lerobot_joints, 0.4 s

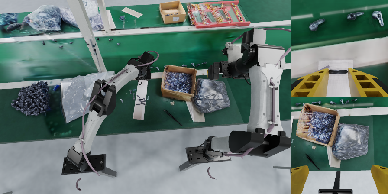R joints -13 78 97 -84 -6 -10, 274 -356 309, 43 2 -90, -2 -100 -3, 94. L joints -37 149 130 -47 -11 -26, 498 -21 32, 45 -9 -89, -14 -99 3, 28. Camera -122 -8 871, 49 -1 -87, -7 -100 -3
{"right_j1.pos": -13.5, "right_j2.pos": 77.8, "right_j3.pos": 96.7, "right_j4.pos": -84.3, "right_j5.pos": -6.3, "right_j6.pos": -10.1, "right_grip.pos": 100, "left_j1.pos": -37.0, "left_j2.pos": 148.6, "left_j3.pos": 129.9, "left_j4.pos": -46.5, "left_j5.pos": -11.3, "left_j6.pos": -26.5, "left_grip.pos": 29}

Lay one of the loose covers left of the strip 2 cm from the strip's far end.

{"right_j1.pos": -13.5, "right_j2.pos": 77.8, "right_j3.pos": 96.7, "right_j4.pos": -84.3, "right_j5.pos": -6.3, "right_j6.pos": -10.1, "right_grip.pos": 100, "left_j1.pos": -37.0, "left_j2.pos": 149.6, "left_j3.pos": 129.6, "left_j4.pos": -47.2, "left_j5.pos": -11.8, "left_j6.pos": -27.0, "left_grip.pos": 19}
